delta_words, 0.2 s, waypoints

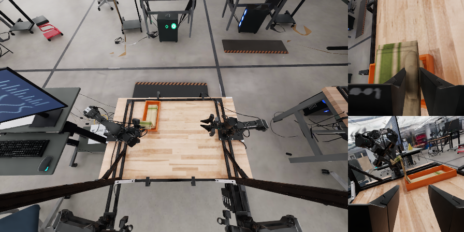R 203 820 315, -98 0 18, 17 27 95, 35. L -244 834 281, 59 67 46, -6 60 -80, 14. Camera 1029, -1 91 42, 100 2 0

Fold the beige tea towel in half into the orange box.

R right 0 tipaway 0 open 1 L down 2 tipnear 3 close 14
